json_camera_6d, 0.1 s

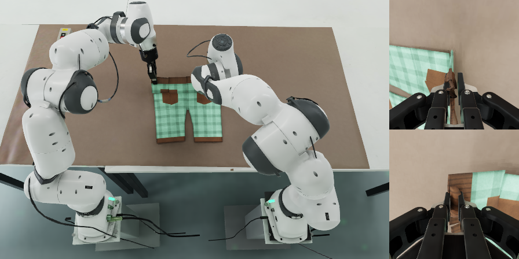R 90 -254 1263, -1 12 99, 7 99 -12, 13. L -183 -225 1267, 10 75 65, -6 -65 76, 12. Camera 1123, 0 -41 -91
{"right": {"position": [0.090, -0.254, 1.263], "rotation": [0.997, -0.073, 0.016, 0.075, 0.990, -0.118], "gripper": 0.013}, "left": {"position": [-0.183, -0.225, 1.267], "rotation": [-0.993, 0.116, 0.020, -0.060, -0.647, 0.760], "gripper": 0.012}}

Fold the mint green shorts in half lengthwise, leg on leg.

{"right": {"position": [0.089, -0.251, 1.261], "rotation": [0.997, -0.073, 0.025, 0.075, 0.990, -0.123], "gripper": 0.000}, "left": {"position": [-0.183, -0.223, 1.265], "rotation": [-0.993, 0.115, 0.021, -0.059, -0.648, 0.759], "gripper": 0.000}}
